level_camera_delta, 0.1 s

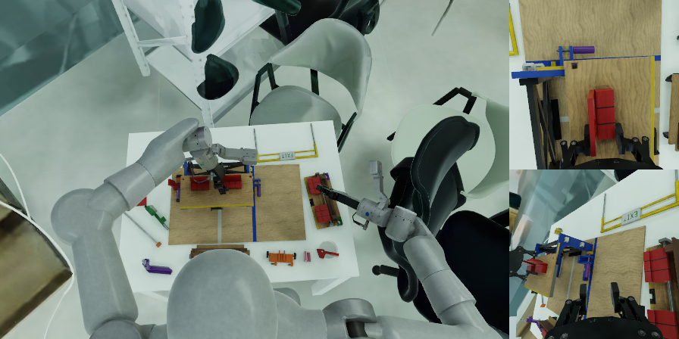R 213 1118 419, -71 42 57, 62 76 21, 29. L -103 1129 444, 25 96 -11, 4 -12 -99, 29. Camera 1278, 0 92 40, 100 1 0

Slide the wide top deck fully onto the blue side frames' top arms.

R500500500500500500501 L500500505500500500471
